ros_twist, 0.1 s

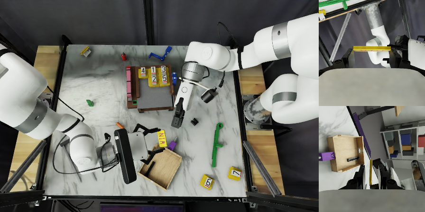R -115 -127 224, -83 26 -49, -42 31 86, 22. L -170 -67 190, 29 -95 -11, 91 24 33, 65. Camera -317 -66 991, 33 1 -94, 1 -100 0

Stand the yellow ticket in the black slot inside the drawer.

right_twist: {linear: {x: -0.041, y: 0.010, z: -0.027}, angular: {x: -0.02, y: 0.02, z: -0.01}}
right_gripper: {position: 0.023}
left_twist: {linear: {x: -0.033, y: -0.041, z: 0.010}, angular: {x: -0.05, y: -0.05, z: -0.08}}
left_gripper: {position: 0.025}
